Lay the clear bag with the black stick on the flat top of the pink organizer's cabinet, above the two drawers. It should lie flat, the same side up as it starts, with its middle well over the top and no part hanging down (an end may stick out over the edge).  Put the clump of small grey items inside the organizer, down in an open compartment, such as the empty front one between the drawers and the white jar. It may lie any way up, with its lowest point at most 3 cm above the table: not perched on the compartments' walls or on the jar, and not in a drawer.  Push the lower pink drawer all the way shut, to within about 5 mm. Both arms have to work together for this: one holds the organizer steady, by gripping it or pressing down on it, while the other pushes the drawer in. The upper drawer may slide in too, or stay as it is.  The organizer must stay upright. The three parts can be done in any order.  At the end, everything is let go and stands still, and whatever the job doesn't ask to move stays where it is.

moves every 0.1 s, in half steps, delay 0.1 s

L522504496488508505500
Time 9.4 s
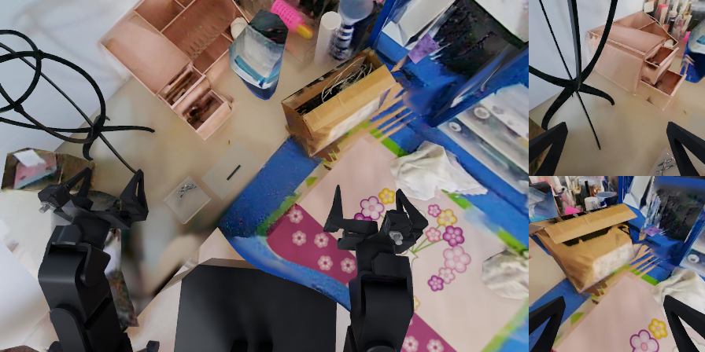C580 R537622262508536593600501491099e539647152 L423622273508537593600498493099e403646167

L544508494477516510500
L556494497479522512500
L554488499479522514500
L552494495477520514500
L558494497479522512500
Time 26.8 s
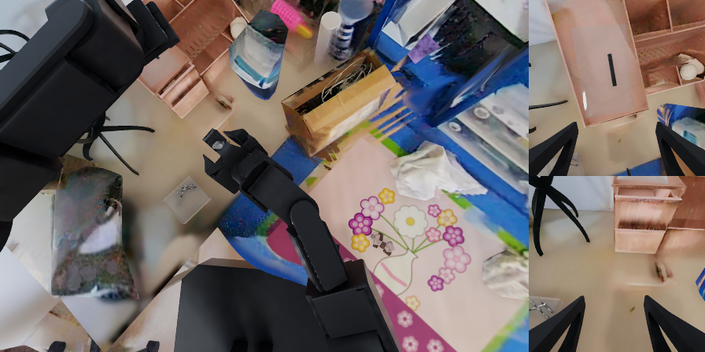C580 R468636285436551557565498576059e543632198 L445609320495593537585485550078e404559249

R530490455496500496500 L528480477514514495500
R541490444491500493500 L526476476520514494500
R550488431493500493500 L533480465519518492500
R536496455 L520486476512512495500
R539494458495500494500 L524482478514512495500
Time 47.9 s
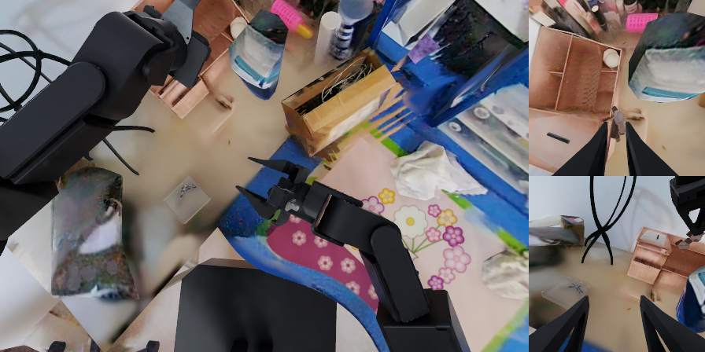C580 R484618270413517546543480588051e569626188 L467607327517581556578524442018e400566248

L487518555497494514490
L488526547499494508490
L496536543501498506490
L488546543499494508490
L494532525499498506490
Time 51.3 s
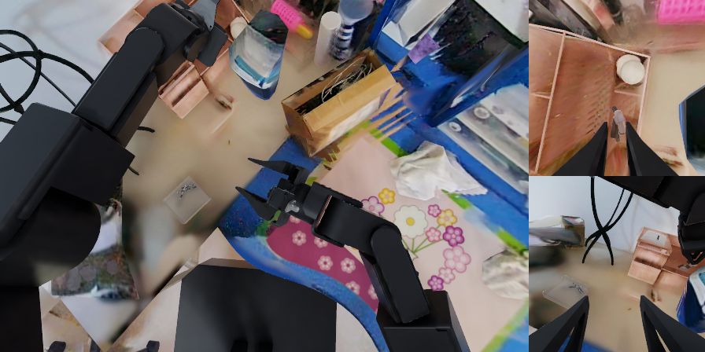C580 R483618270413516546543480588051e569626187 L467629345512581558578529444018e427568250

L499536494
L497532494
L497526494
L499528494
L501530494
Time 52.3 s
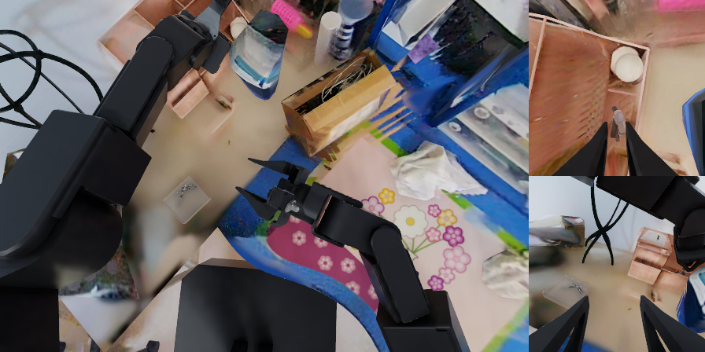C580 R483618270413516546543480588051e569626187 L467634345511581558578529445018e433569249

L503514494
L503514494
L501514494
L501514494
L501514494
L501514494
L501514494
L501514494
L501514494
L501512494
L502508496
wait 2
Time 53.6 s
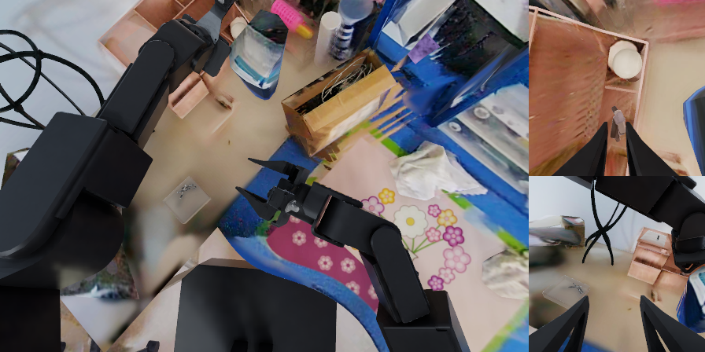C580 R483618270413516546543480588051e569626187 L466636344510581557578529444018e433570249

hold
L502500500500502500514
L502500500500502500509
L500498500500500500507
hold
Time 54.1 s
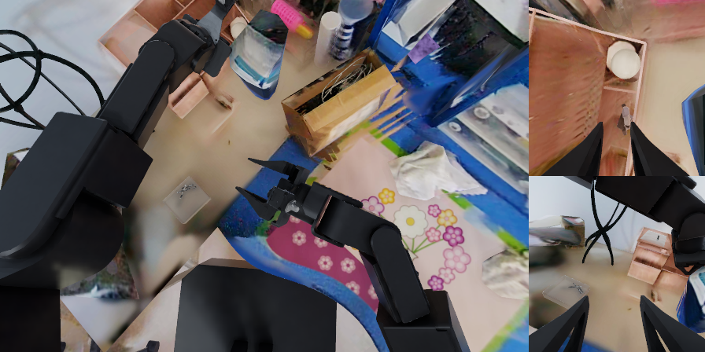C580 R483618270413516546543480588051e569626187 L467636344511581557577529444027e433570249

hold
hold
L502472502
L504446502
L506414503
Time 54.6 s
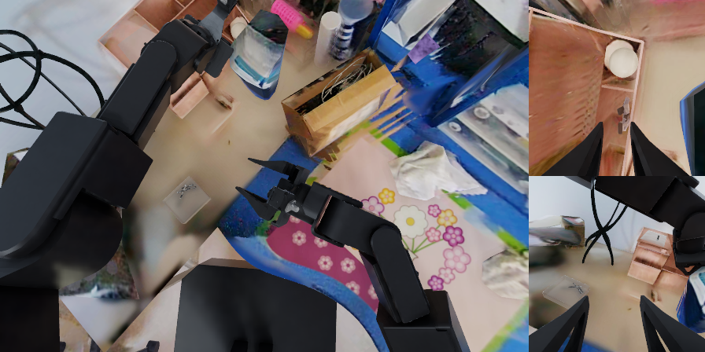C580 R483618270413516546543480588051e569626187 L467635343509583556577530443027e431569250

L505392506506502495500
L512420505506504495500
L516462501504504496500
L508492499
L506498497
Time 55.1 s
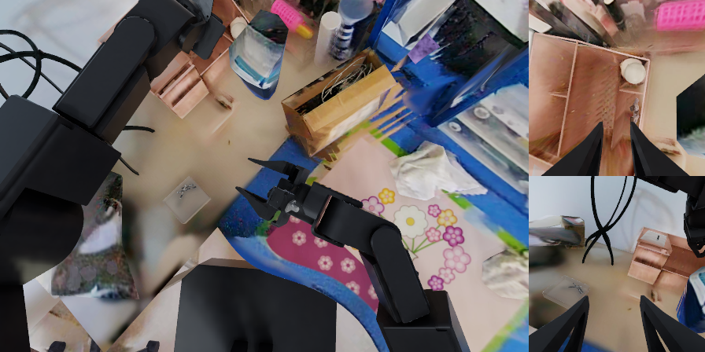C580 R483618270413516546543480588051e569626187 L467621344509581558577532444027e423564251

hold
hold
hold
hold
hold
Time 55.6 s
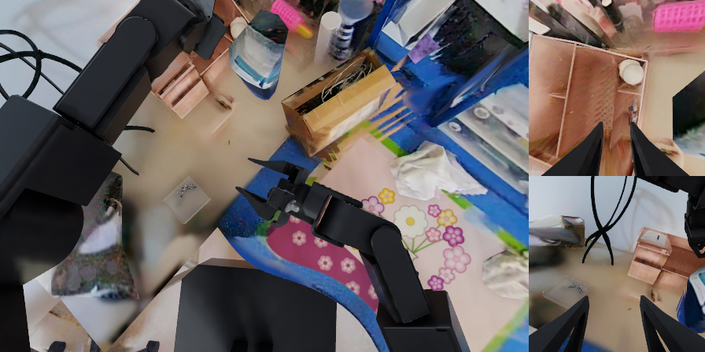C580 R483618270413516546543480588051e569626187 L467621344510581558577531444027e423564251

hold
hold
hold
hold
hold
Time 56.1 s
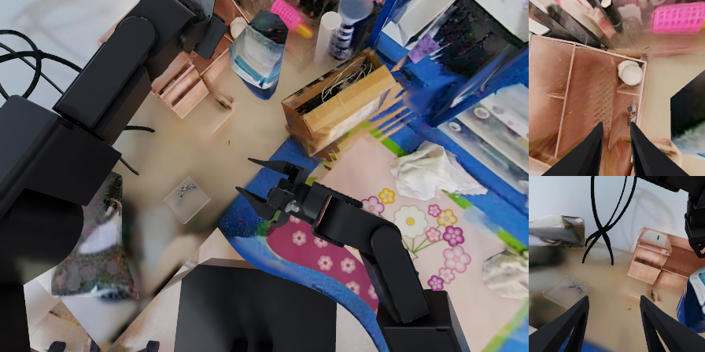C580 R483618270413516546543480588051e569626187 L467621344510581558577530444027e423564251

hold
hold
hold
hold
hold
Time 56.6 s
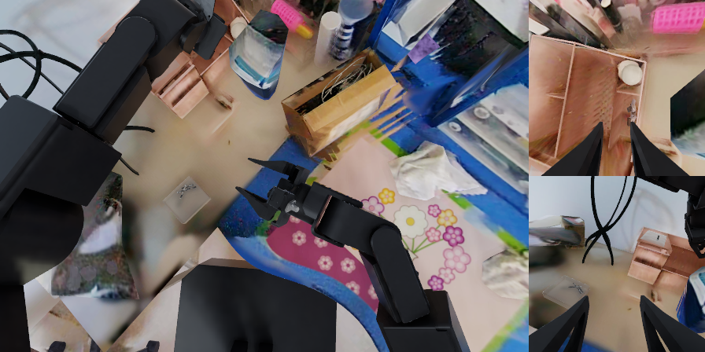C580 R483618270413516546543480588051e569626187 L467621344510581558577530444027e423564251

done
